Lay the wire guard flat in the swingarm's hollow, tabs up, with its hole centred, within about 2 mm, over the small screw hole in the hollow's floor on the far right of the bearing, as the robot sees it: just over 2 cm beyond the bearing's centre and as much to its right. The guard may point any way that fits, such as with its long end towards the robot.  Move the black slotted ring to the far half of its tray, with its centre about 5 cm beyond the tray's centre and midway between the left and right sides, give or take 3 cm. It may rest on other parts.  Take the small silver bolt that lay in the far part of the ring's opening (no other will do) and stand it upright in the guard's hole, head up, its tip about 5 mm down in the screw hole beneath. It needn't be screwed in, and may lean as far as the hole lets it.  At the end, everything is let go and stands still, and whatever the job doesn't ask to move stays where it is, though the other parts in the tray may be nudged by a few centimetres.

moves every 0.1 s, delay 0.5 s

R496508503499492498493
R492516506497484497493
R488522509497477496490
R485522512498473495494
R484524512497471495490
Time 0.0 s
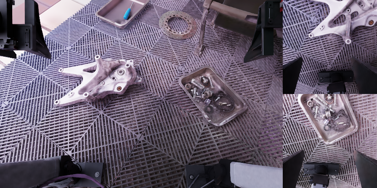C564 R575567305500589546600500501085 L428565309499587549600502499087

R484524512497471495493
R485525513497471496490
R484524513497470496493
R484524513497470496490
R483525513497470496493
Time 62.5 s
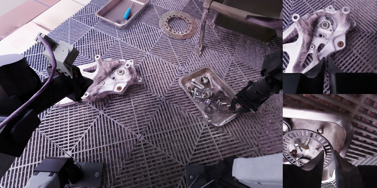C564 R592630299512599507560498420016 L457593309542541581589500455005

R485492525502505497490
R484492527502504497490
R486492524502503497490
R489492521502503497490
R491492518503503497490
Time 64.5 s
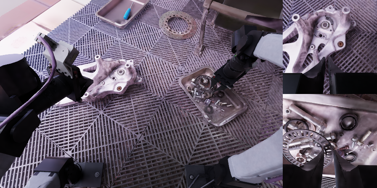C564 R577630318514598511559501419016 L457593309542541581589500455005

R501498502
R501498502
R500498502
R500498502
R500498502
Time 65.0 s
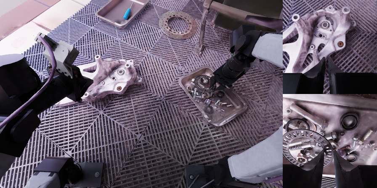C564 R576630319515598511558500419016 L457593309542541581589500455005

R500498502
R500498502
R500498502
R500498502
R500498501
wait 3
R500502499499499500490
R500505499498499500490
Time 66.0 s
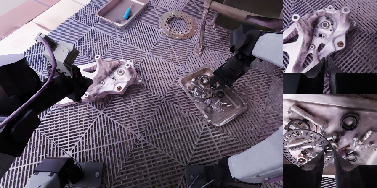C564 R576629319516598511558500419016 L457593309542541581589500455005

R499507498
R499509497496500500490
R500511496496500500490
R500512496495500501490
R500511495495500501490
R500512495495500501490
R499511493495500501514
R500500500500500500510
R500500500500500500508
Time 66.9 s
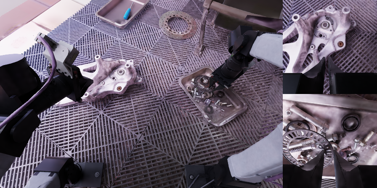C564 R576631319515598509558499419016 L457593309542541581589500455005

hold
hold
hold
hold
R502490497
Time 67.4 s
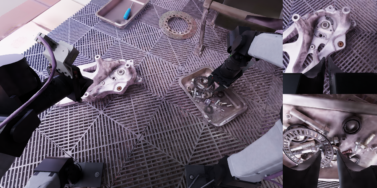C564 R577632320516598508558498419026 L457593309542541581589500455005

R503480496500499500500
R513483486501495500493
R521489480503492500493
R522496474502491501500
R518507471497491504500
R512513474495491506500
R509514478495492507500
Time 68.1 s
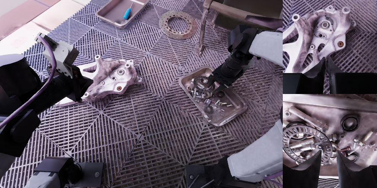C564 R577629319516598508559497420023 L457593309542541581589500455005

R506512481495494507500
R502513485493495509500
R499516487490497512500
R497518490488498514500
R498514496491499512500
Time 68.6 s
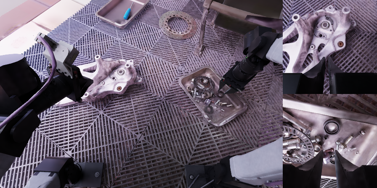C564 R585629313513599511566500425019 L457593309542541581589500455005

R499510498490499515500
R499509497487499518500
R500510498490499515500
R498508498496499510500
R497503497499499506500
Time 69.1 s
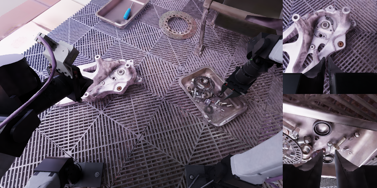C564 R586633310503600499568498427019 L457593309542541581589500455005

R498501497499500505500
R499501497499500504500
R499502496499500504500
R499503496499501503500
R499503496498500503500
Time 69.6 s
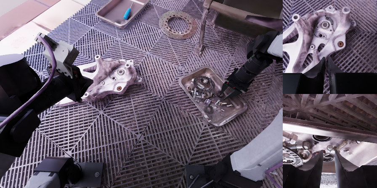C564 R586635311492599490569498427019 L457593309542541581589500455005

R499503496
R499502498
hold
hold
hold
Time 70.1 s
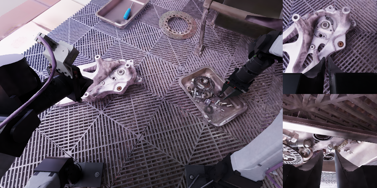C564 R586634310489599490568500427019 L457593309542541581589500455005

R500500500500501499495
R500501500500501500495
R500502500
R500503499
R500503499
R499503499
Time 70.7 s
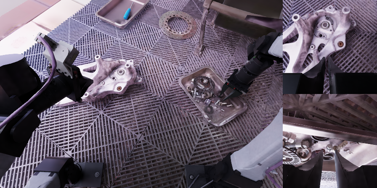C564 R585635310488599489569500427017 L457593309542541581589500455005

R499503498
R499503498
R499503498
R499503498
R499503498
R499503498
R499502498
R499502498
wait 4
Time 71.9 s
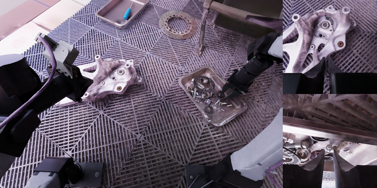C564 R585635309488599488569500427015 L457593309542541581589500455005

R500502501499500500500
R500504501
R500505501498500500500
R500505501
R500505502499499500500
R500504502499499501500
R500505501
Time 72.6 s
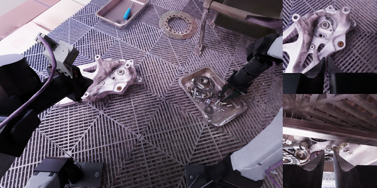C564 R585636309487598487568500427015 L457593309542541581589500455005

R500504502
R500501502
R500501502
R501501502
R501501502
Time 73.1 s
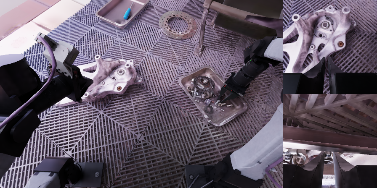C564 R585639308486598484568498427015 L457593309542541581589500455005

R500501502
R500501502
R500500500500500500500
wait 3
R500500500500500500485
R500500500500500500485
R500500499500500500489
R500500499500500500489
R501500499499500500489
hold
hold
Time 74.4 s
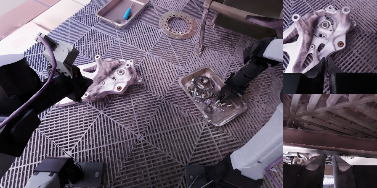C564 R584639308485598485568499427011 L457593309542541581589500455005

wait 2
R500494500505499494490
R500488500511498489490
R500482498515497484490
R500478498516496481490
R498475496514491483490
R496473496512486487490
R495474496511481490490
R494476495510476492490
R493476494510474493490
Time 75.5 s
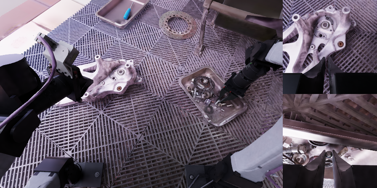C564 R584638308495600499569502428011 L457593309542541581589500455005

R492475495510473493490
R491475495510472493490
R490475496510471494490
R489476496511471494490
R488477496511471495490
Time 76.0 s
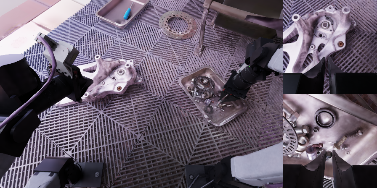C564 R582631306504599512582503443011 L457593309542541581589500455005

R490482497508478496490
R492487500506486498490
R494492501504492499490
R493493501503494500490
R494493501504495500490
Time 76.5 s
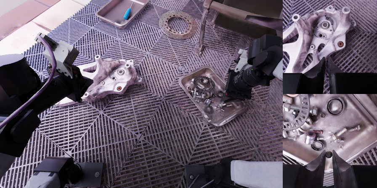C564 R581624303506597524596501472011 L457593309542541581589500455005

R494493502504496500490
R495494501503497500490
R497496501
R498498500
hold
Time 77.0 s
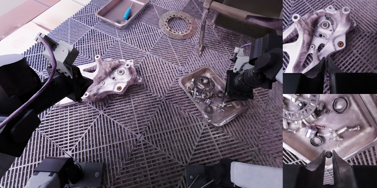C564 R580623302505596527598500481011 L457593309542541581589500455005

hold
hold
hold
R490497505502493502490
R480494510504486504490
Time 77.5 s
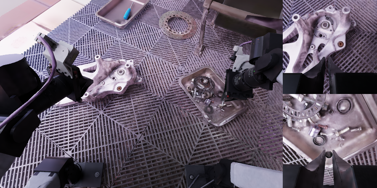C564 R579621303504595530599500484011 L457593309542541581589500455005

R473490514506480506490
R471488517507477507490
R470485519509476507490
R470482523510476507490
R470479525511476507490
R470479526511476507490
R469481525511475508490
R468483525510475508490
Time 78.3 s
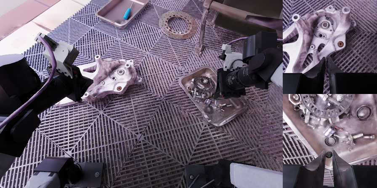C564 R568620305489594532599509510011 L457593309542541581589500455005

R468485525509475508490
R468485524509475508490
R468485523509475508490
R467485523508475508490
R467487523508474509490
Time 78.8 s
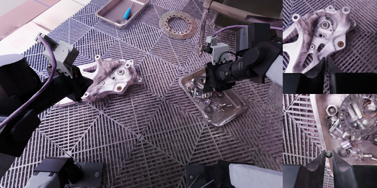C564 R558615311471589537591514538011 L457593309542541581589500455005

R467489521508474509490
R464491522508475509490
R460491524508475509490
R458493527507475508490
R459496527506477508490
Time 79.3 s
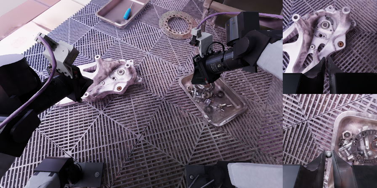C564 R546611318453582533574516566011 L457593309542541581589500455005

R468497522505482507490
R468499522505483507490
R466499525505482507490
R469500522505484506490
R468502522505483506490
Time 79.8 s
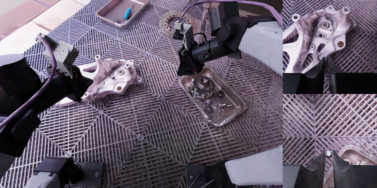C564 R531609327437574522548515587011 L457593309542541581589500455005

R466501523505482507490
R470500523505484507490
R468503522505483507490
R466502524505482507490
R469502522505484507490
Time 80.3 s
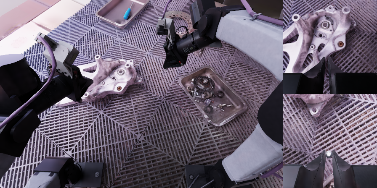C564 R520610334429569512528512595011 L457593309542541581589500455005

R466506520506483507490
R464506519506481508490
R469506517505484507490
R466511513504489506490
R464512511503495504490
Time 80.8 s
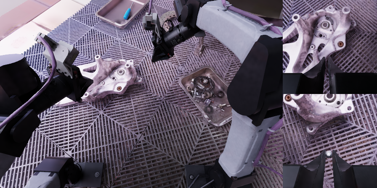C564 R507610343423564500506508600011 L457593309542541581589500455005

R461513506501498503490
R463514503498499502490
R471516500495501501490
R483515503495503500490
R488514503495503500490
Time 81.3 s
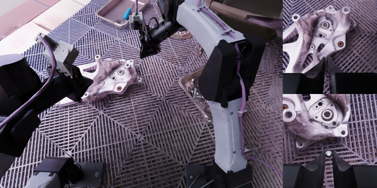C564 R495612348421561490488500599011 L457593309542541581589500455005

R489514503495503500490
R487515503496502499490
R487515502496502499490
R488513503497502499490
R490512504497503499490
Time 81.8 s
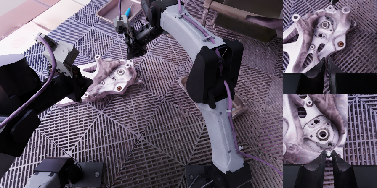C564 R483614348420559489485498599011 L457593309542541581589500455005

R492513505497503499490
R492513504497502499490
R493513504498502499490
R496512504498502499490
R498511504497502499490
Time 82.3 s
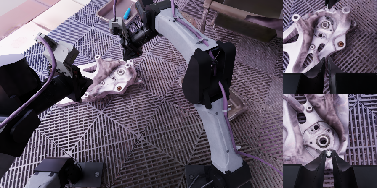C564 R479616348420559488485500599011 L457593309542541581589500455005

R500512502496502498490
R500512503497502498490
R500511502497502498490
R501510502497502499490
R500506501
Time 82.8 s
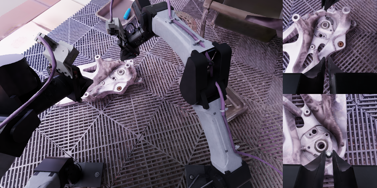C564 R476616348419558489485499599011 L457593309542541581589500455005

R500501501
hold
hold
hold
R501504502500501497490
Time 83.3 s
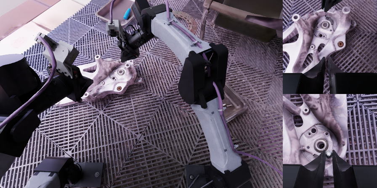C564 R477619348420559488487502599011 L457593309542541581589500455005

R501508503500503495490
R502510501499503494490
R501511499498503494490
R501512499499502495490
R501510498499501497490
R501509498
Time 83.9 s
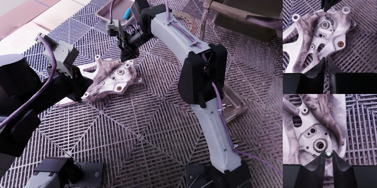C564 R477619349421560490488502599011 L457593309542541581589500455005

R501512496
R502512495497500498490
R502510493497500498490
R502506494498500498490
R502506494497500498490
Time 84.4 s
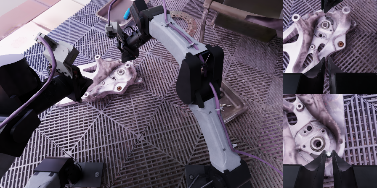C564 R477622350423563492491501600011 L457593309542541581589500455005

R501504494
R501503495
R501503495
R501503496
R501503497
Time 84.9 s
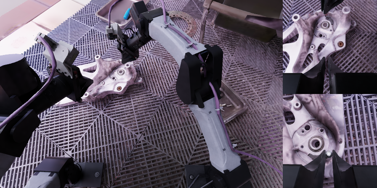C564 R477624350423564492491502600011 L457593309542541581589500455005

R501502498
hold
hold
hold
hold
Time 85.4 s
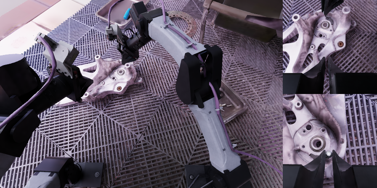C564 R477625350424564491491504600011 L457593309542541581589500455005

R500501498
R500501497499500501490
R499500498
R499496500
R500494501
R500494501
R500494501
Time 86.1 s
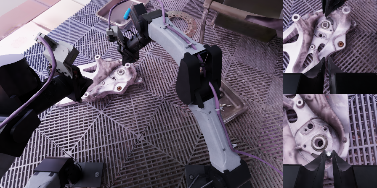C564 R477627348425565489491506599011 L457593309542541581589500455005

R500494501
R500494501
R500495501
R500495501
R500495501
R500495501
